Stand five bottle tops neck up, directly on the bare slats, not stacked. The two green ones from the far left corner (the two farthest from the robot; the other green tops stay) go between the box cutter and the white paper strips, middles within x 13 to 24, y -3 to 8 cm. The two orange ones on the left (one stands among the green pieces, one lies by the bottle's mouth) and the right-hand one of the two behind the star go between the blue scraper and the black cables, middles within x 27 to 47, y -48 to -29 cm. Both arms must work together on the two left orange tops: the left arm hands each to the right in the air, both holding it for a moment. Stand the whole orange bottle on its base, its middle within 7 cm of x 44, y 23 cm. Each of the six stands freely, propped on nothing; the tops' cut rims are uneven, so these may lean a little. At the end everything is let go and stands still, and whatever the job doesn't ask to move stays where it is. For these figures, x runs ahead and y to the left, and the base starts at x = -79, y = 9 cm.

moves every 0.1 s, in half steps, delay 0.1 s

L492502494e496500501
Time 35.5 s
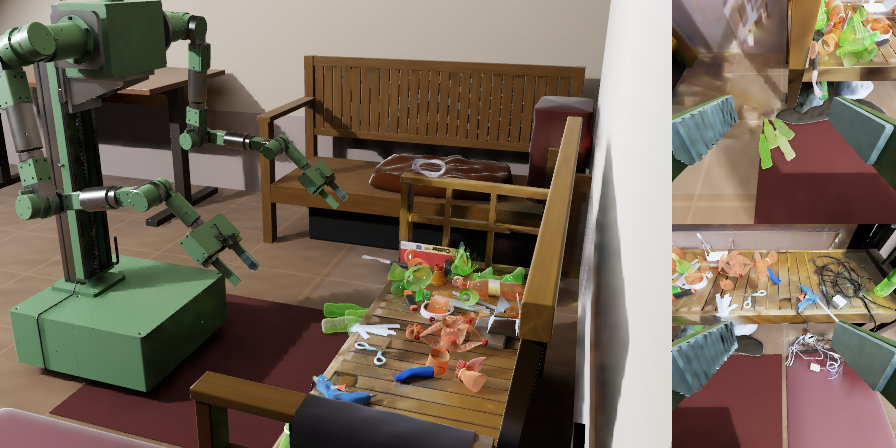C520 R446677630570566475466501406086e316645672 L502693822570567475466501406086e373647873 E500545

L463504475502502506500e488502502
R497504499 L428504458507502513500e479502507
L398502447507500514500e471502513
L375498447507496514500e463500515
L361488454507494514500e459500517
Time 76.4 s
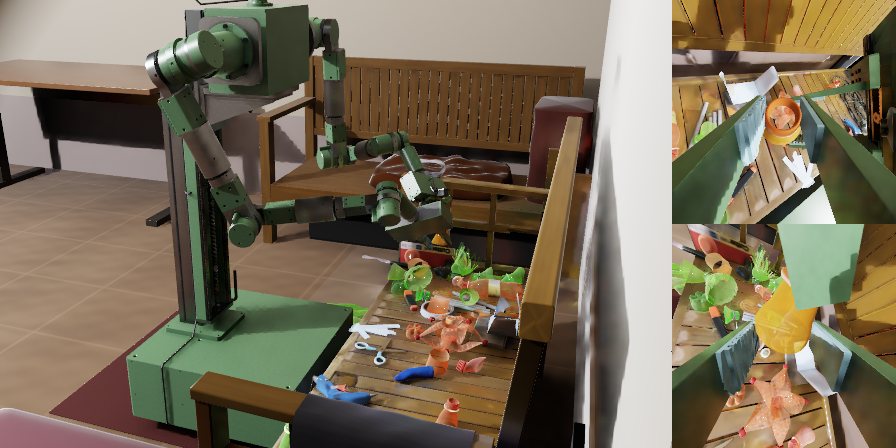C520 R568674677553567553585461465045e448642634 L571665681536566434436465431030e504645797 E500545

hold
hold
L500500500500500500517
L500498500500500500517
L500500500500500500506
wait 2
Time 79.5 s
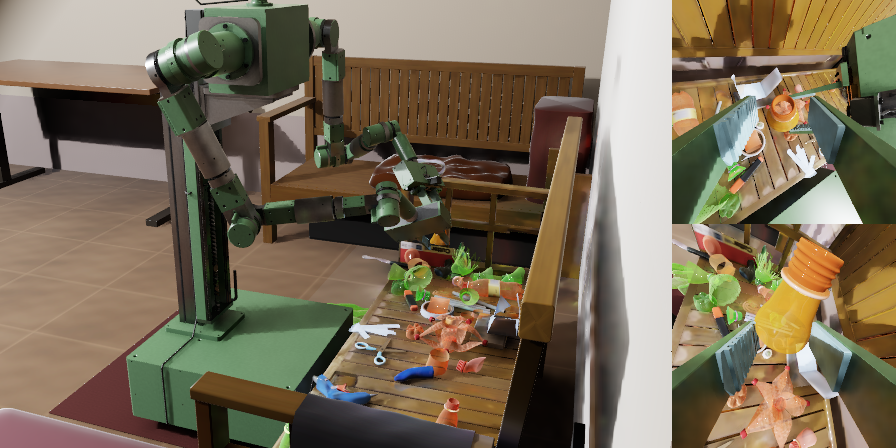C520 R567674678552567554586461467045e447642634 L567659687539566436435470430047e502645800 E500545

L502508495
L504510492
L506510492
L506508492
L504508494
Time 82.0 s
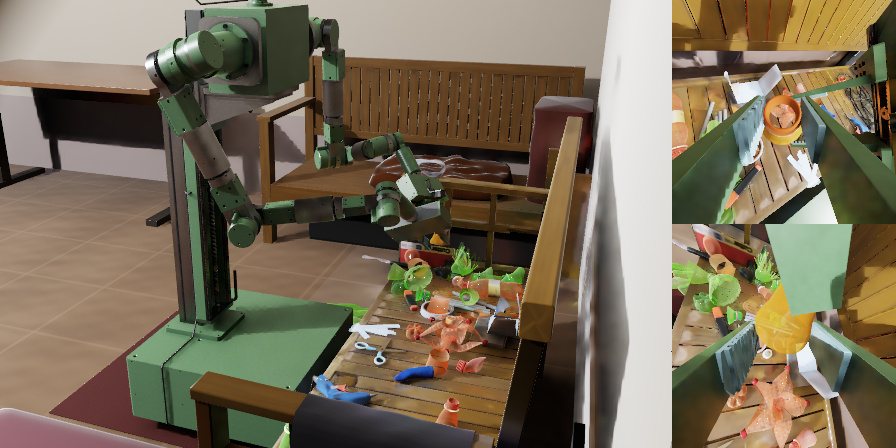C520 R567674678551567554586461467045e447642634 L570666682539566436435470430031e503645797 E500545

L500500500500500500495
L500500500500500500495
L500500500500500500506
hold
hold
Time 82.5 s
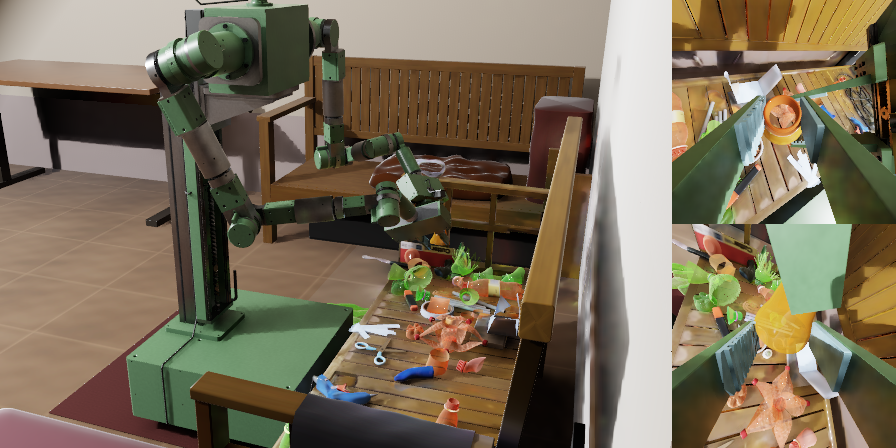C520 R567674678551567554586461467045e447642634 L570666682539566436435470430030e503645797 E500545

hold
R500500500500502500527
R500500500500500500527
R500500500500500500513
hold
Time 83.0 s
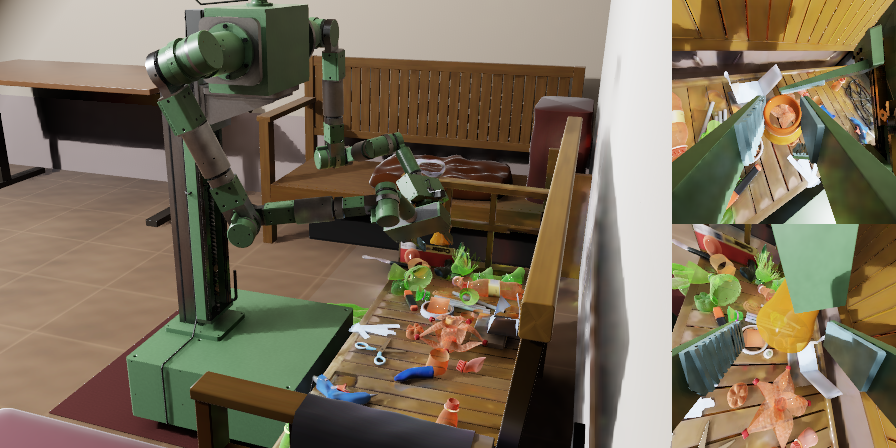C520 R566674678551567554586461466072e448642634 L570666682539566436435470430030e503645797 E500545

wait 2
R501500504503500508500
R503500508505500515500
R503498509507500514500
R504498507506500511500
R504498507506500513500
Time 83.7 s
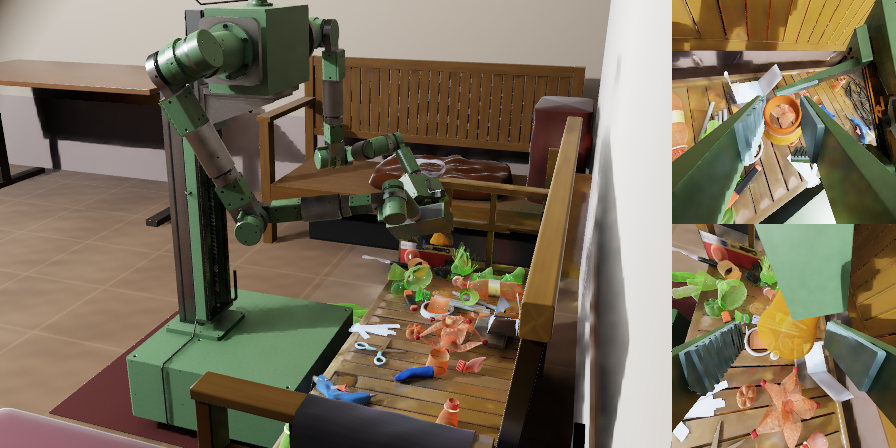C520 R566675679545569556589470465072e452640635 L570666682539566436435470430030e503645797 E500545

R505498509507500514500
R505498509507500514500e533490485
R503498508505500513500e526492483
R503496508505500513500
R503498508507500514500
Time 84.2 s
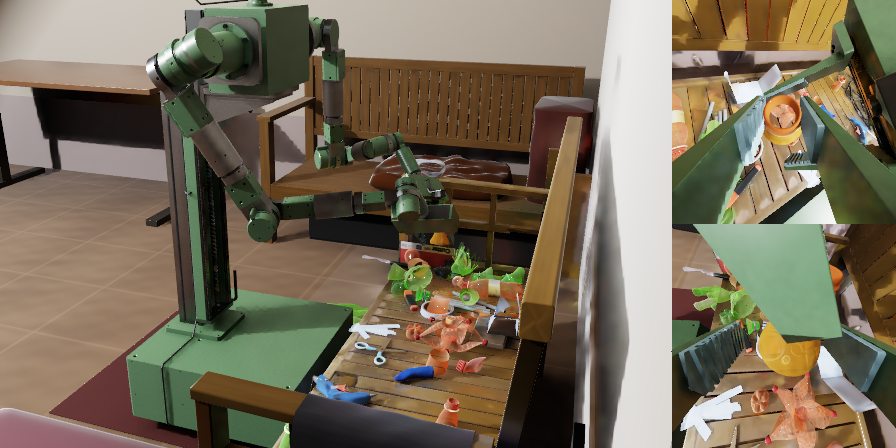C520 R567674682536571560592485463072e459638633 L570666682539566436435470430030e503645797 E500545

R505498509507500514500
R504498507506500513500
R503498503504500505495
R500498500500500500495e503502490
R500498500500500500492e501502491
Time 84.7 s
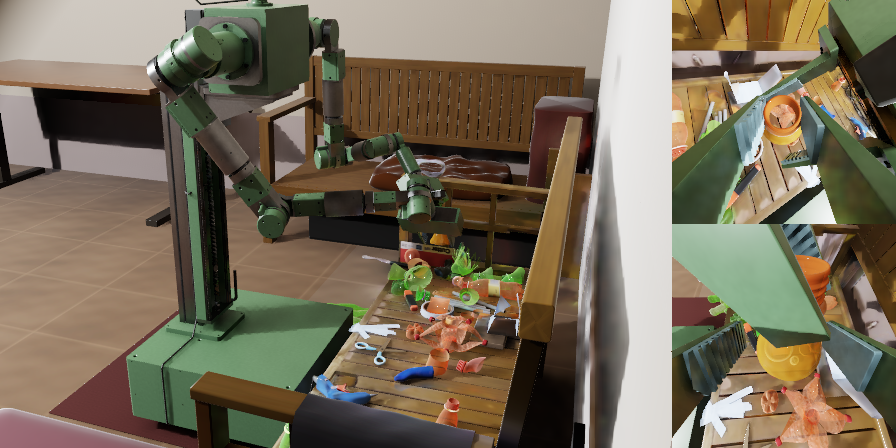C520 R567674683529572564593496463068e465635633 L570666682539566436435470430030e503645797 E500545

R499500503500500500492
R500500500500500500492
R500502500500500500492
R500500500500500500492
R500500500500500500492
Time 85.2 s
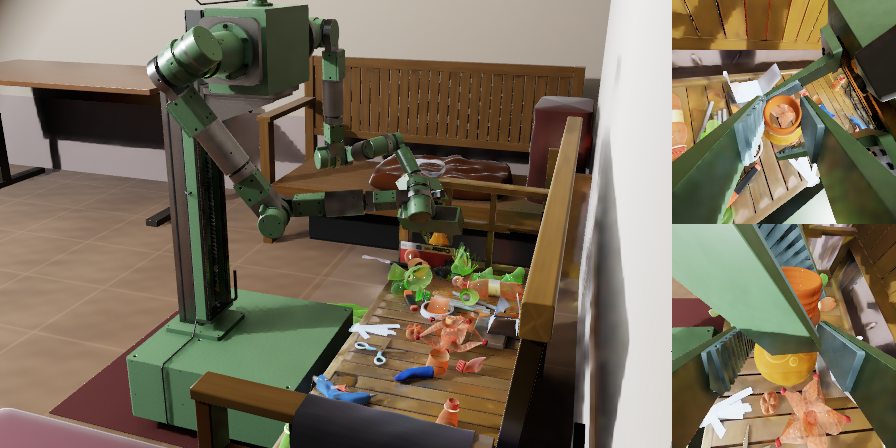C520 R568674683529572563593495463054e465635632 L569666681538567436435470430030e503645797 E500545

R500500500500500500492
R500500500500500500492
R501500502500500500492
R500500500500500500495
R500500500500500500506
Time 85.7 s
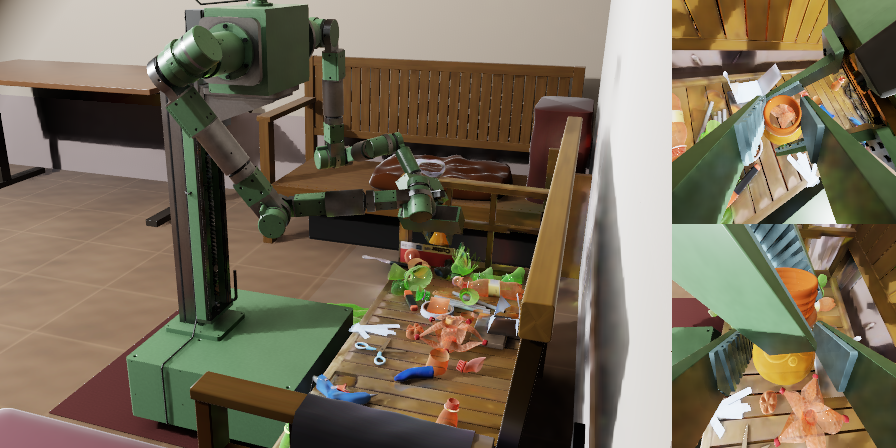C520 R568674683529572563593495463050e465635632 L569666681539566436435470430030e503645797 E500545

hold
hold
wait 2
L500500500500500500517
L500500500500500500517
L500500500500500500505
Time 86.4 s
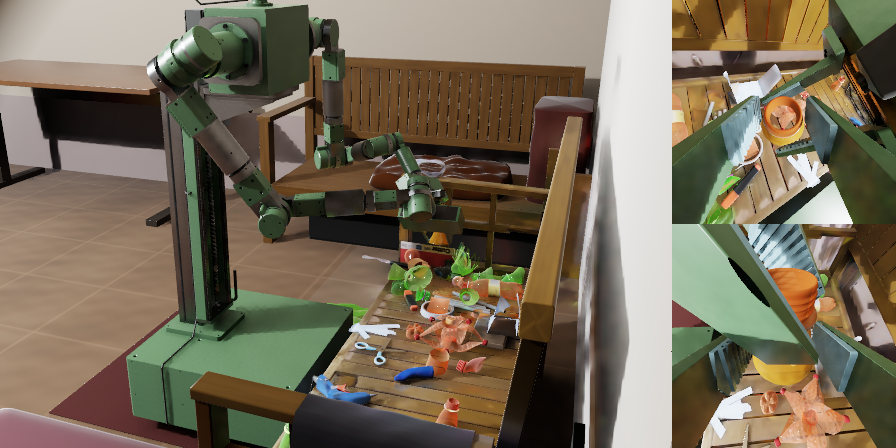C520 R568674683529572563593495463050e465635632 L569666681539566436435470430044e503645797 E500545

hold
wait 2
L495474516
L490448533
L493444528
L495446516
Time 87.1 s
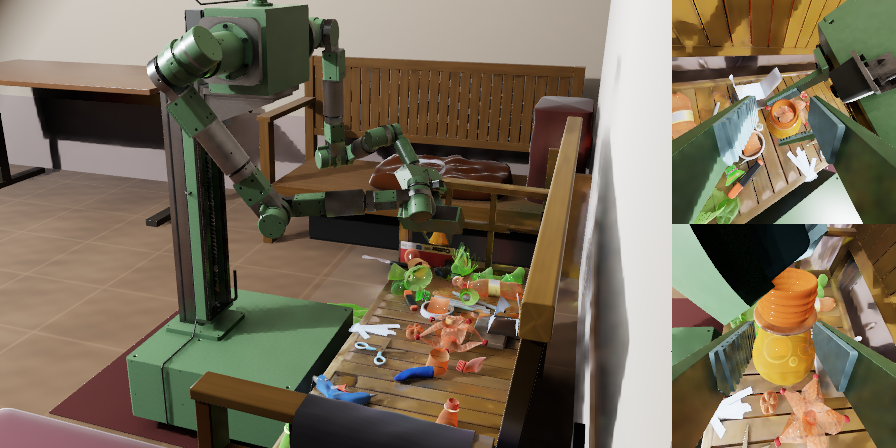C520 R568674683529572563593495463050e465635632 L569659685539566436435470430047e504645798 E500545

L496442512
L496442512
L498468507
L501492502
hold
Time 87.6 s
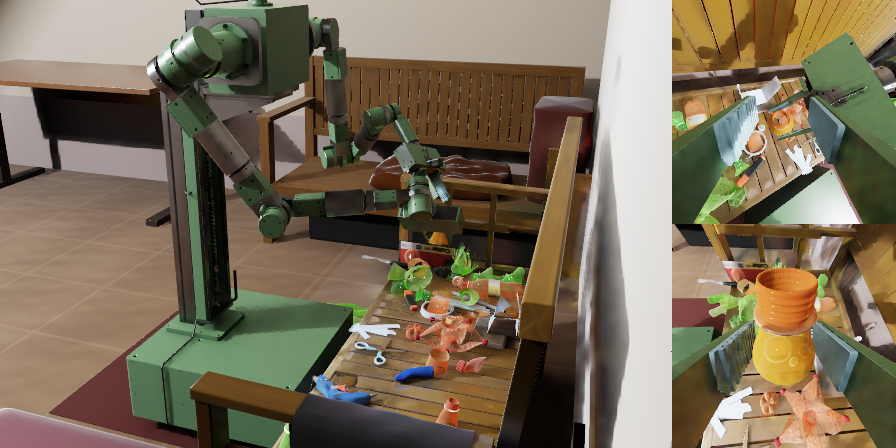C520 R568674683529572563593495463050e465635632 L568646689539566436435471430047e508644797 E500545

hold
R505500496504502499500e498500501
R521498487511508494500e496502499
R540498469521514488500e489504499
R558502442530524481500e485506499
R569510411531536479500e480508498
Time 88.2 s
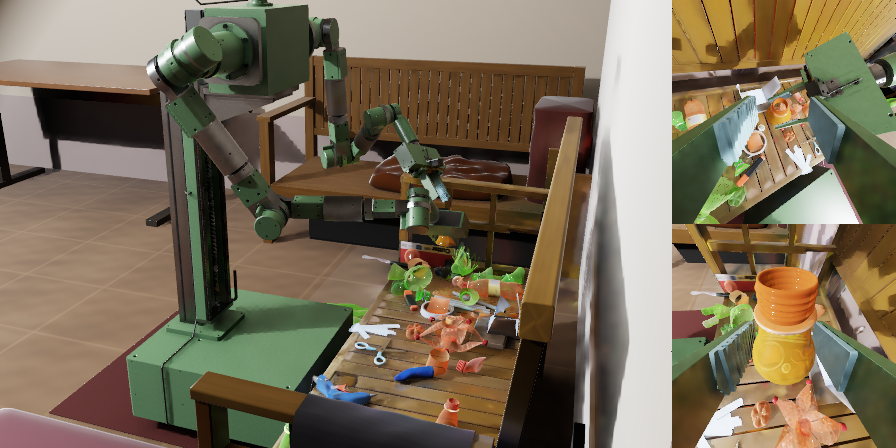C520 R575673679539561569589493456050e463636632 L568646689539566436435471430047e508644797 E500545

R571524374531546479500e478510497
R562542337527558480500e475510496
R544568301522568484500e471512495
R511596279516572490500e470512493
R475618272510574499500e472512493
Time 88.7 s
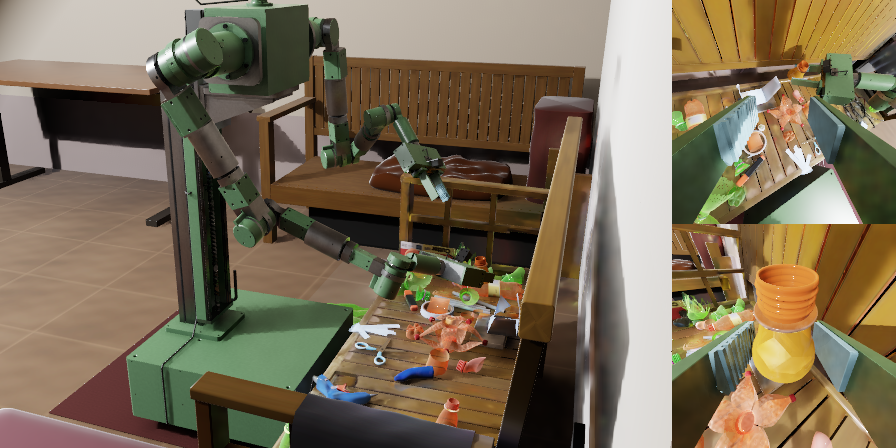C520 R591684636580535549554494416050e457638631 L568646689539566436435471430047e508644797 E500545

R443630289505570509500e472510493
R419632319505560515500e477508493
R407622352503550516500e480508492
R418596397501538515500e484506495
R448558446501522510500e489504499
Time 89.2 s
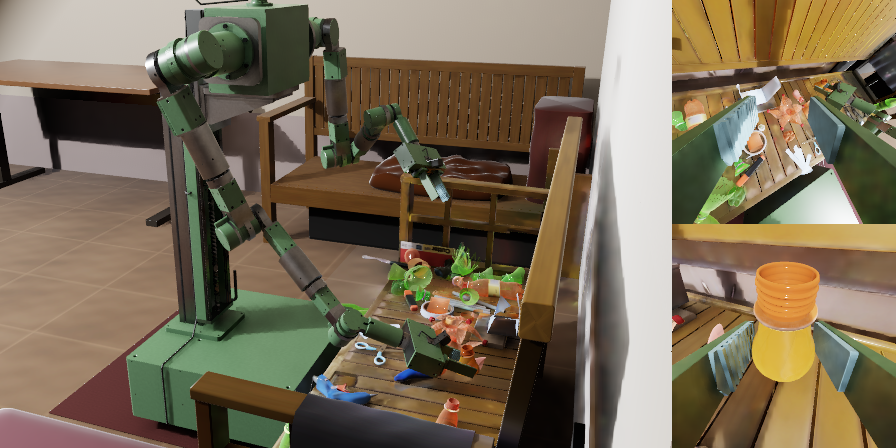C520 R574716587591542500500499400051e451641629 L568646689539566436435471430047e508644797 E500545

R481522481501508504500e496502499
R497504497
hold
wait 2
R500512500501500502500
R498524501501500504500
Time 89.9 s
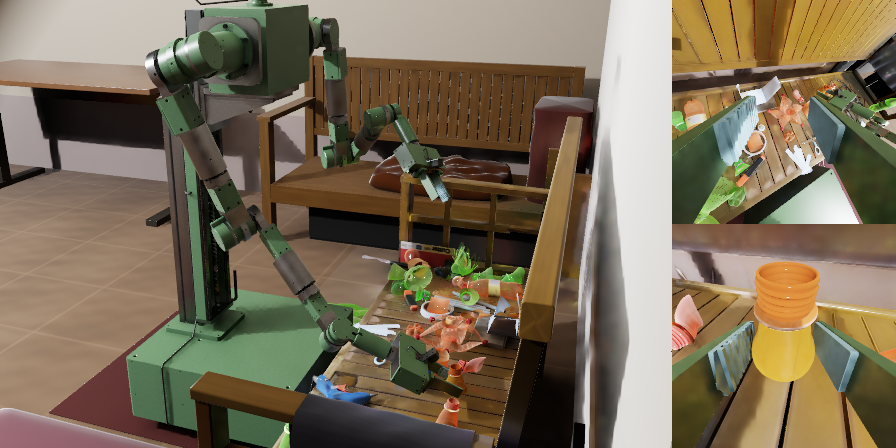C520 R569722583589545495494500400051e450641629 L568646689539566436435471430047e508644797 E500545

R500528500501500504500
R500528500501500504500
R499520498
R499516498
R502508499
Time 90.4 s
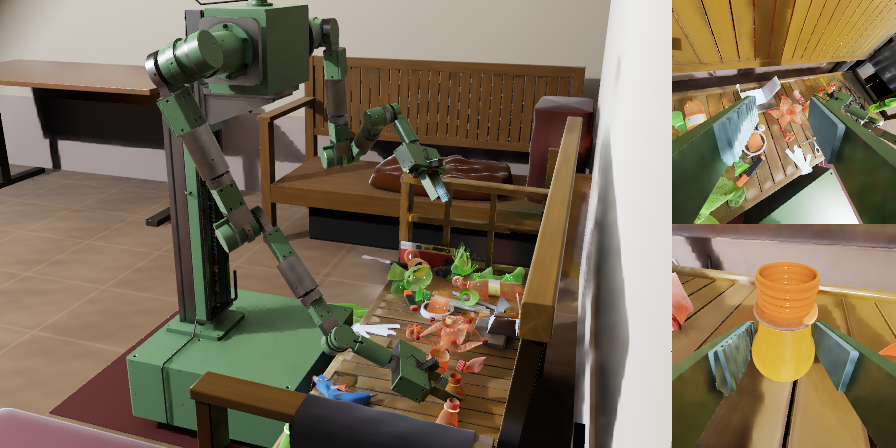C520 R568729584588547495494500400051e452641625 L568646688539566436435471430047e508644797 E500545

R501502497
R499500498500500500524
R500500500500500500524
R500500500500500500511
hold
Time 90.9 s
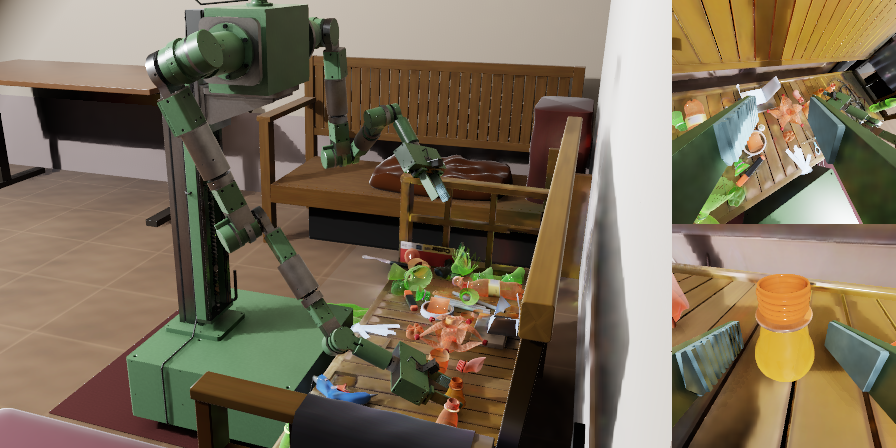C520 R568730583588547495494501400074e452641625 L568646688539566436435471430047e508644797 E500545

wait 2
R501470502
R500440500
R487430506
R480422503
R476424504
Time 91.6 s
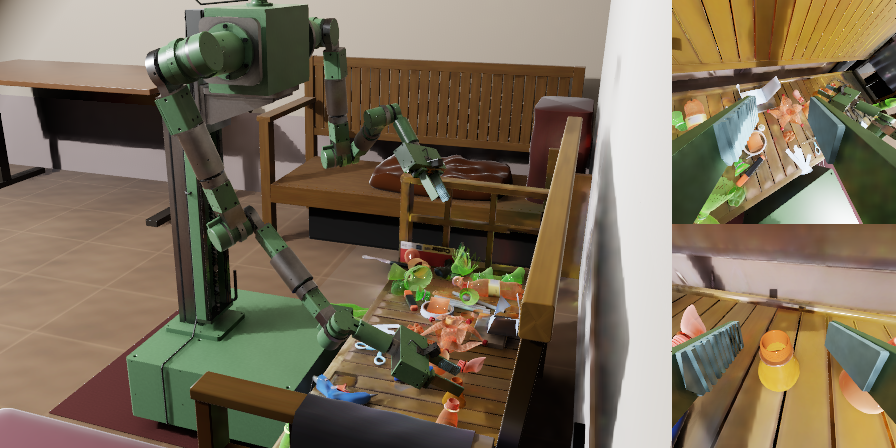C520 R568716582588547494493501400074e446642631 L568646689539566436435471430047e508644797 E500545

R477420506
R479422505
R479418501
R486456503
R496490499
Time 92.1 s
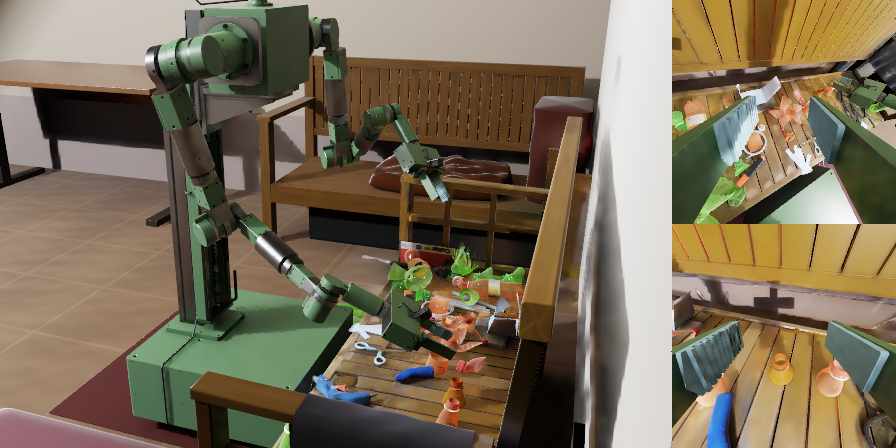C520 R562695582588547494493500400074e436643639 L568646689539566436435471430047e508644797 E500545

hold
hold
hold
L503512501504502499500e503500501
L508544504515510495500e512496504
L515586514531520492500e526492508
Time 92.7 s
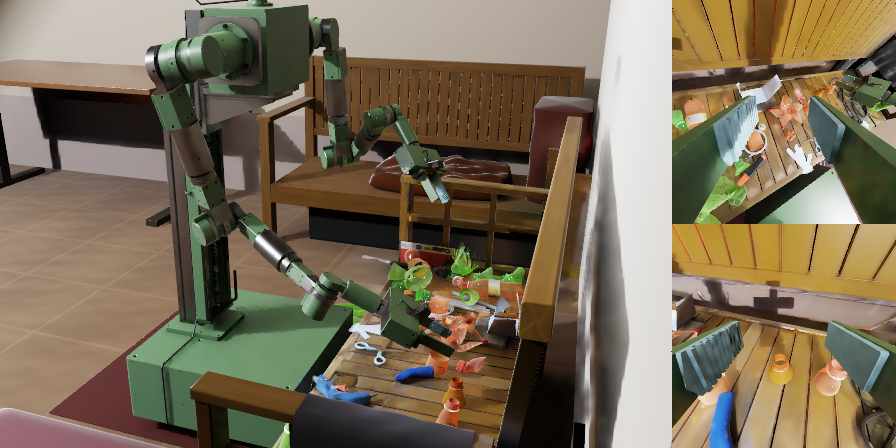C520 R562695582588547494493500400074e436643640 L568649689539568437434473430047e509644798 E500545

L524620528544526491500e537488510
L533640548552532491500e545484514
L542652572557536493500e550480517
L548654598560538496500e553476520
L554646619559538501500e553474520
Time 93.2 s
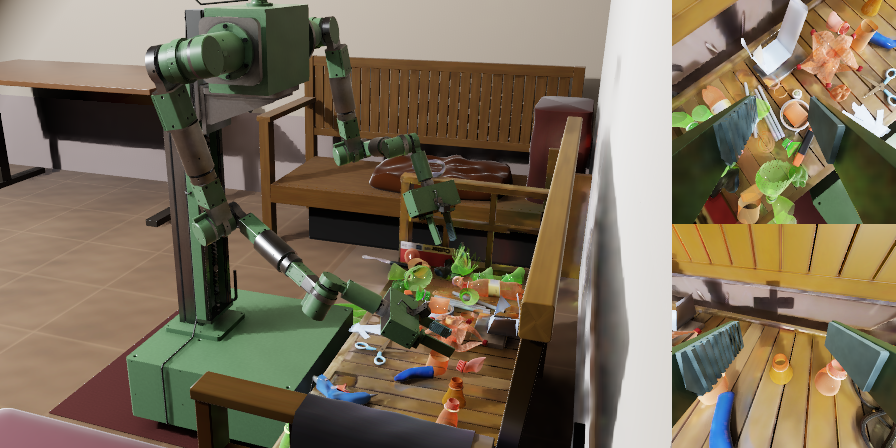C520 R562695582588547494493500400074e436643640 L576685702529588463414507449047e519640801 E500545

L552626628553534505500e549474519
L547606632547528507500e543476519
L541578619539522508500e537478515
L531554595528516507500e527482512
L519528555515510506500e517490507
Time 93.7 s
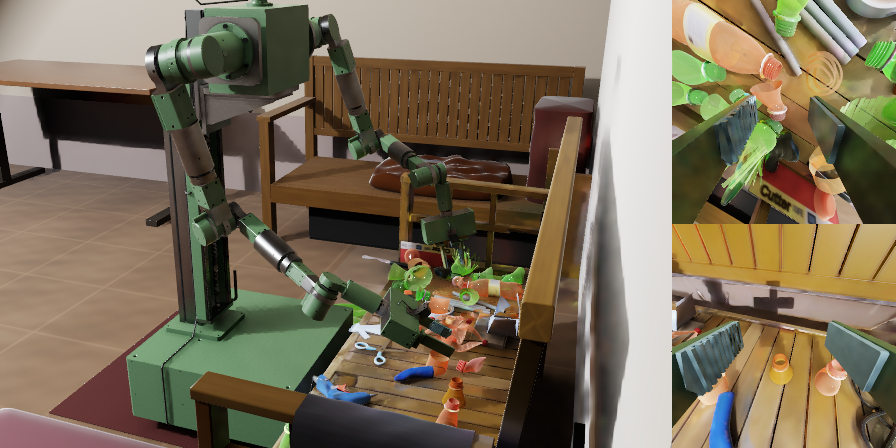C520 R562695582588547494493500400074e436643640 L588714734518598498403518482047e530634805 E500545

L507510521505504502500e507496502
hold
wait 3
L502502499
L501506497502500499500
L501508497
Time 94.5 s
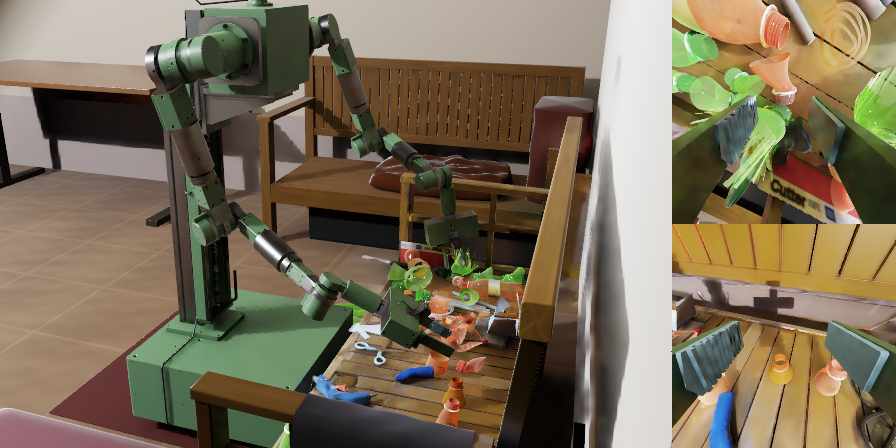C520 R562695582588547494493500400074e436643640 L590717740517599503402517486047e532633806 E500545

L504508499
L504508499503502501500
L503508497
L503508497
L501510497502500499500
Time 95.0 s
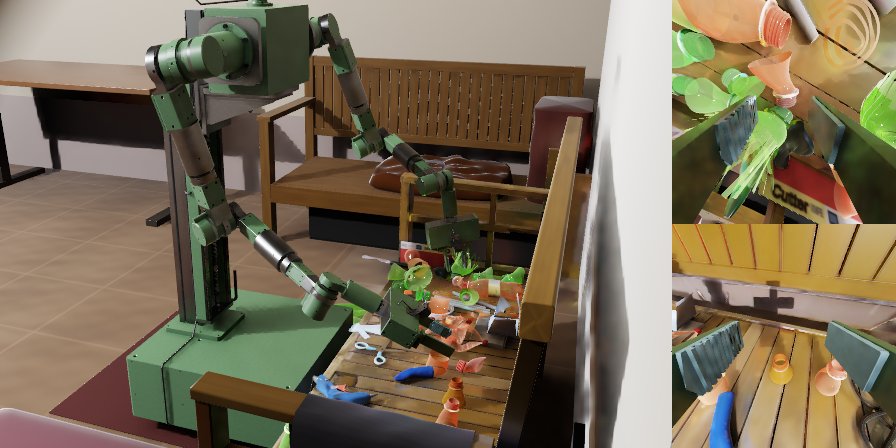C520 R562695582588547494493500400074e436643640 L590719739516599505402517487047e532632804 E500545

L501510497
L501508497
L503508497503500501500
L504506499
L501506497
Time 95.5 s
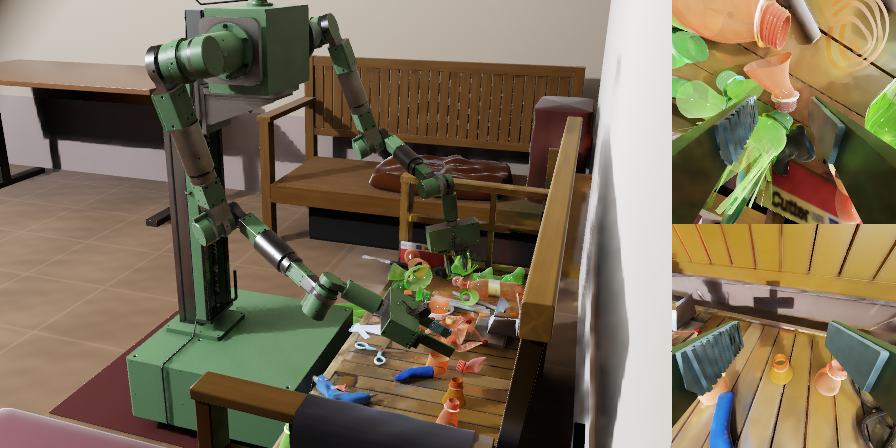C520 R562695582588547494493500400074e436643640 L591721739516599506402517487047e533633802 E500545

L500508500
L503510501
L503510501
L500508500
L502508499
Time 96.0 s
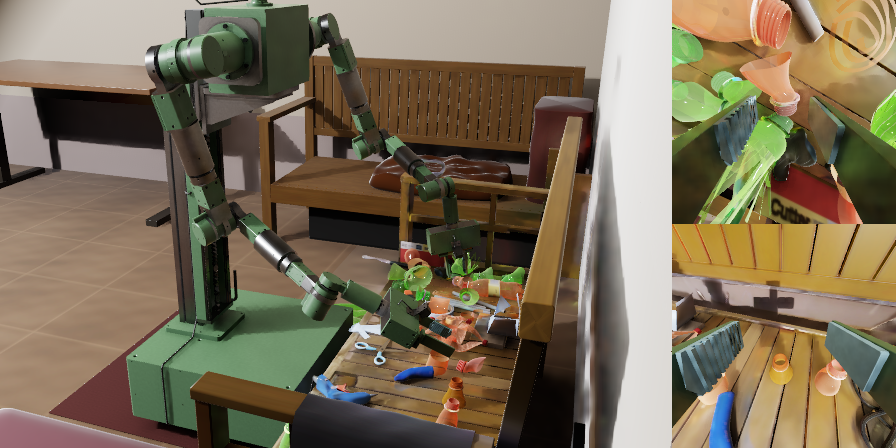C520 R562695582588547494493500400074e436643640 L591723739516599506402517487047e533633801 E500545

L503510501
L503510501
L502508499
L500508500
L501510502
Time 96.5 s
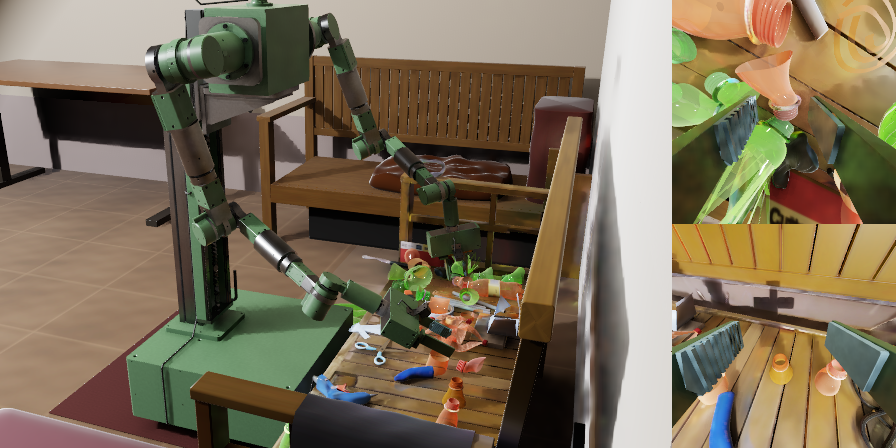C520 R562695582588547494493500400074e436643640 L591726739516599506402517487047e533633800 E500545

L503510501
L502510499
L502508499
L503508501
L503510501
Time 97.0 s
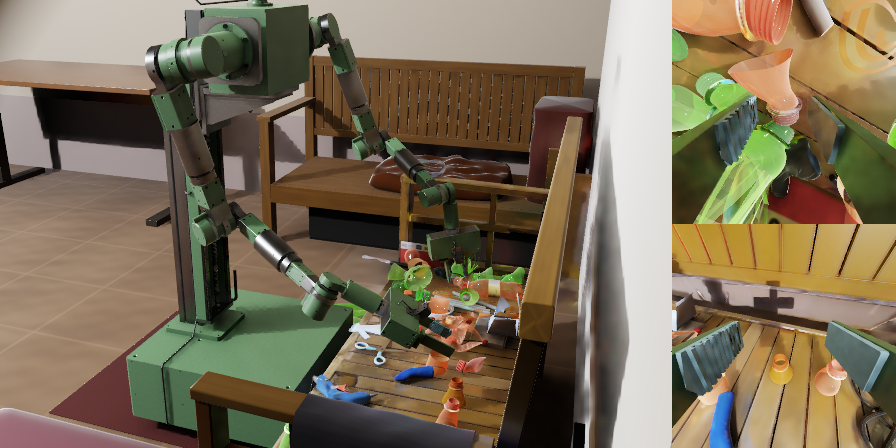C520 R562695582588547494493500400074e436643640 L592728739516599506402516487047e533633799 E500545

L503510501
L502508499
L500508500
L501510502
L503510501
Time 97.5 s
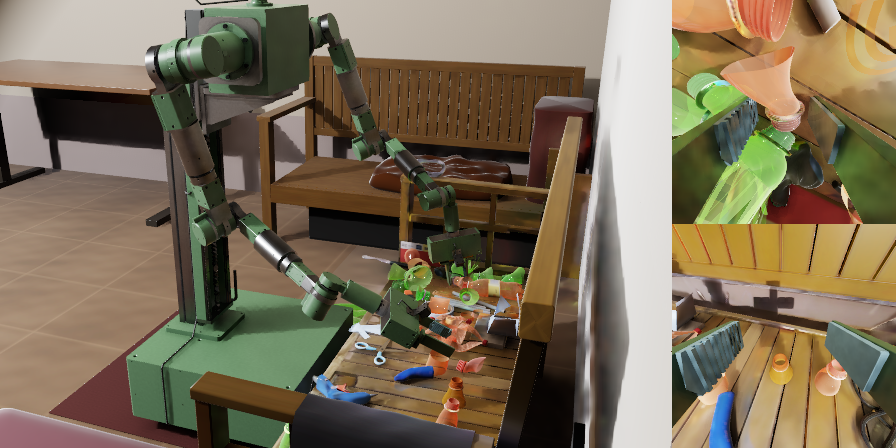C520 R562695582588547494493500400074e436643640 L592730739516599506402517487047e533633798 E500545

L503508501
hold
hold
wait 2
L500500500500502500495
L500500500500502500495
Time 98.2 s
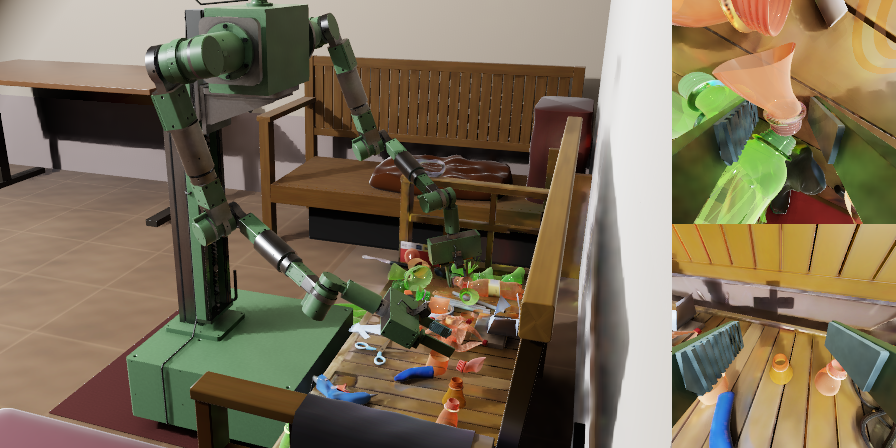C520 R562695582588547494493500400074e436643640 L592732739516599506402517487046e533633797 E500545

L500500500500500500492
L500500500500500500492
L500500500500500500492
L500500500500500500492
L500500500500500500492
